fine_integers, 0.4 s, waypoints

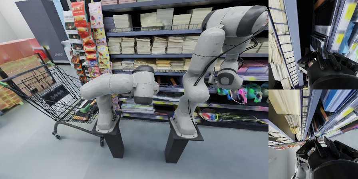R 322 -434 165, 62 70 -35, -23 -26 -94, 35. L 455 47 86, 92 3 -39, -39 -1 -92, 23. Camera -526 -7 689, 80 11 -58, 10 -99 -6
32241,-43441,16498,-18314,6904,-4774,3496,45525,4697,8644,-15125,14716,-9726,2329

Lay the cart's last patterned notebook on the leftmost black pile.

32257,-43454,16506,-18311,6900,-4783,3511,45579,7948,8467,-15468,14367,-9439,2328
